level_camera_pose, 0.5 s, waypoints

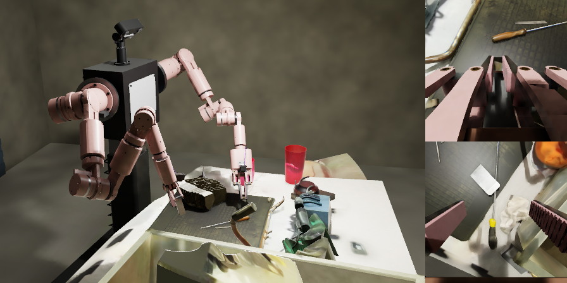R -108 711 1299, 29 96 -7, 34 -17 -93, 81. L 123 823 1622, 5 79 -61, -100 -1 -9, 12. Camera 885, 0 34 94, 100 0 0
R473678575529596493534483407081 L531706656505579439400499491012

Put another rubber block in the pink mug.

L534687701503597475401499485000
